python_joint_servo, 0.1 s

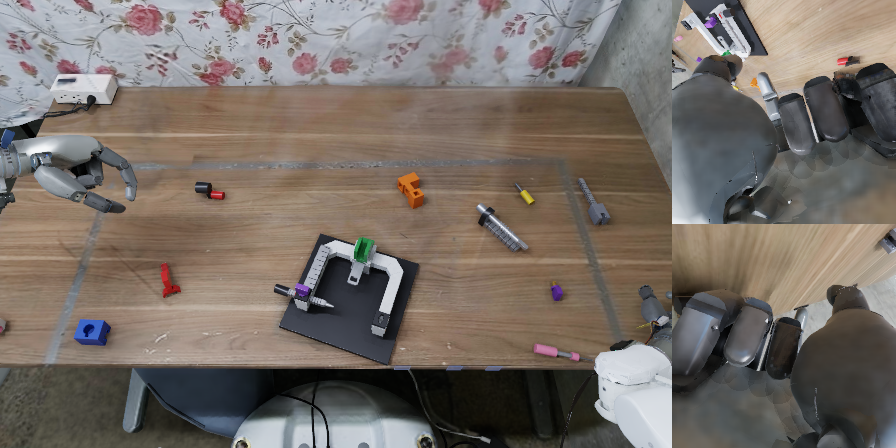R joints -94 -43 12 -117 42 -32 -63, 399 -581 66, 75 -11 -65, 24 96 12, 28, tips -51 -134 239, -49 -171 238, -18 -133 140, 0 -134 138, 15 -145 126. L joints 45 68 5 -83 -23 -19 -60, 477 321 253, -37 -57 -73, 92 -15 -35, 20, tips -60 148 217, -60 177 217, -27 150 121, -12 153 121, 8 162 108. Camera 32 1 866, 55 -1 -84, -1 -100 0
right.servo_j([-1.635, -0.748, 0.213, -2.040, 0.727, -0.555, -1.099])
right.gripper.move(0.028)
right.move_thumb(-0.051, -0.134, 0.239)
right.move_index(-0.049, -0.171, 0.238)
right.move_middle(-0.018, -0.133, 0.140)
right.move_ring(0.000, -0.134, 0.138)
right.move_little(0.015, -0.145, 0.126)
left.servo_j([0.777, 1.194, 0.084, -1.455, -0.400, -0.331, -1.040])
left.gripper.move(0.020)
left.move_thumb(-0.060, 0.148, 0.217)
left.move_index(-0.060, 0.177, 0.217)
left.move_middle(-0.027, 0.150, 0.121)
left.move_ring(-0.012, 0.153, 0.121)
left.move_little(0.008, 0.162, 0.108)

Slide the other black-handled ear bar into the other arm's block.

right.servo_j([-1.659, -0.682, 0.249, -2.060, 0.685, -0.607, -1.107])
right.gripper.move(0.030)
right.move_thumb(-0.051, -0.135, 0.238)
right.move_index(-0.049, -0.170, 0.238)
left.gripper.move(0.023)
left.move_thumb(-0.059, 0.149, 0.217)
